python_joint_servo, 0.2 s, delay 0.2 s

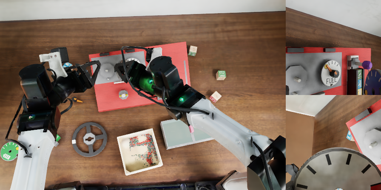R joints 36 92 62 5 -14 66, 372 73 226, 57 72 -40, 4 -51 -86, 67. L joints 5 69 50 -8 35 -22, 373 182 259, 77 -51 -38, -21 -77 61, 85. Camera 34 36 895, 36 -2 -93, -4 -100 1
right.servo_j([0.632, 1.598, 1.088, 0.080, -0.238, 1.147])
right.gripper.move(0.067)
left.servo_j([0.080, 1.196, 0.874, -0.145, 0.614, -0.383])
left.gripper.move(0.085)

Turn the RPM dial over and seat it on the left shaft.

right.servo_j([0.505, 1.420, 0.799, 0.285, -0.572, 1.436])
right.gripper.move(0.026)
left.servo_j([0.017, 1.281, 0.787, 0.132, 0.922, -0.308])
left.gripper.move(0.086)
